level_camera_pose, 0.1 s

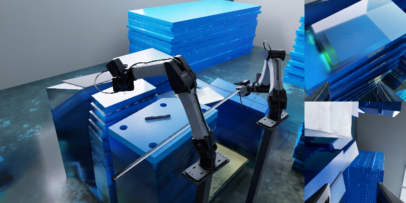R 591 805 1611, -68 29 67, -19 -96 22, 49. L -150 584 1180, -12 57 81, 99 -1 15, 49. Camera 1401, 0 49 87, 100 0 0
R648701653432529567481404522049 L463646545488557581599499515049

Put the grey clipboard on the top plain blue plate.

R647704651433533567478405525049
